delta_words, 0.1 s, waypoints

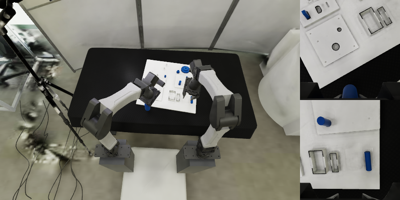R 217 859 469, -7 99 15, 96 11 -26, 43. L -19 861 435, 25 92 29, 77 -1 -63, 29. Camera 955, -1 88 47, 100 1 0

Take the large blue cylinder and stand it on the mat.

R right 44 down 17 away 13 tipaway 11 ccw 7 tipright 9 open 1 L left 20 down 25 near 14 tipnear 2 ccw 3 tipleft 2 close 29
